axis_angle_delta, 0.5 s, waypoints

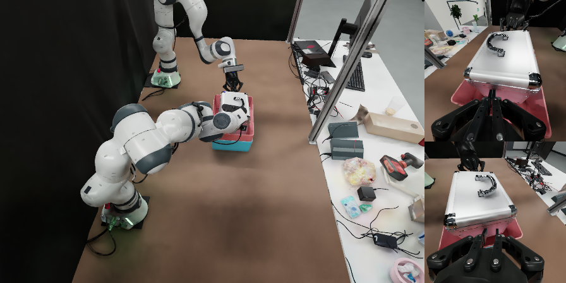R 492 -95 202, 22 61 -76, 97 -25 8, 25. L 481 166 187, 21 -73 -65, -96 -27 -1, 4. Camera 431 -981 1180, -5 62 -78, 100 8 0

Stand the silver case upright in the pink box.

right position: 0.3 3.0 0.5; rotation: 0.85 -0.34 0.39 3.6; gripper: 2.6
left position: 0.8 -3.0 0.2; rotation: -0.83 -0.48 -0.28 3.0; gripper: 1.8
